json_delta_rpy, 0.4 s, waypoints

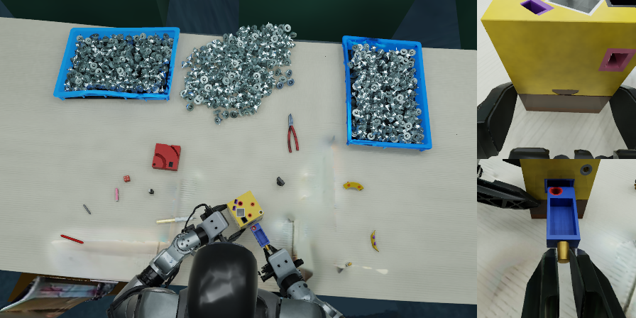R 155 -89 58, 71 49 -50, 56 -83 -1, 9. L 235 7 35, 53 -74 -41, -81 -58 -1, 72. Camera 42 -8 1158, 31 1 -95, 7 -100 1

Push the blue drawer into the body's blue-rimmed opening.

{"right": {"position": {"x": 6.1, "y": 4.5, "z": -0.2}, "rotation": {"roll": 0.1, "pitch": -0.1, "yaw": 0.0}, "grip": 0.00}, "left": {"position": {"x": 0.4, "y": -0.2, "z": 0.0}, "rotation": {"roll": -0.1, "pitch": 0.1, "yaw": -0.3}, "grip": 0.39}}
